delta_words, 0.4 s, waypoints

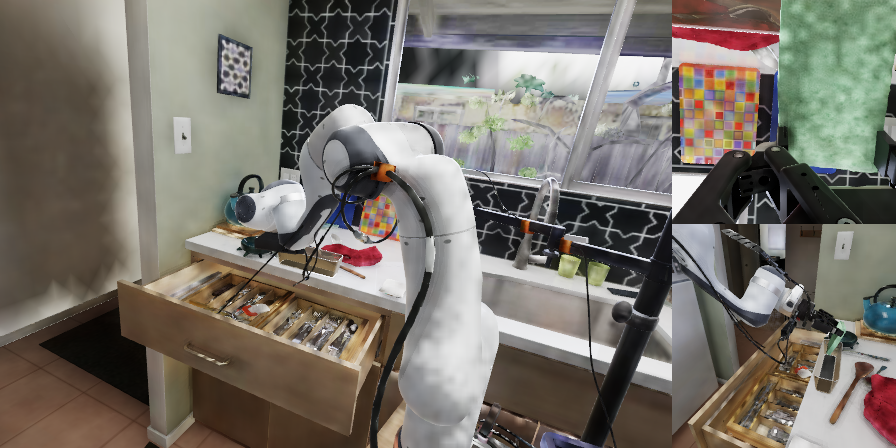R -93 347 1111, 32 36 88, -94 6 32, 58. Camera 490, 3 28 96, 99 -11 0

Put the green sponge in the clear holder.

R left 5 down 32 away 5 tipaway 0 close 40
